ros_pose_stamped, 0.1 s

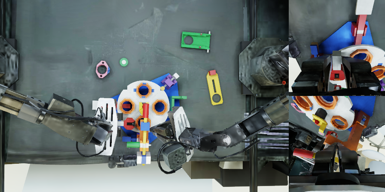R -199 -64 141, 1 77 -64, -88 -29 -37, 0. L -182 35 103, 1 -26 -97, 100 -3 2, 13. Camera -122 0 852, 3 -6 -100, 0 -100 6
right_pose: {position: {x: -0.1995, y: -0.0643, z: 0.1415}, orientation: {x: -0.775, y: 0.466, z: 0.212, w: 0.369}}
right_gripper: {position: 0.0000}
left_pose: {position: {x: -0.1820, y: 0.0354, z: 0.1034}, orientation: {x: 0.713, y: 0.689, z: -0.088, w: 0.097}}
left_gripper: {position: 0.0132}

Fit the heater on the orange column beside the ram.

right_pose: {position: {x: -0.1996, y: -0.0641, z: 0.1417}, orientation: {x: -0.775, y: 0.466, z: 0.212, w: 0.369}}
left_pose: {position: {x: -0.1825, y: 0.0324, z: 0.1044}, orientation: {x: 0.712, y: 0.689, z: -0.090, w: 0.098}}
left_gripper: {position: 0.0000}
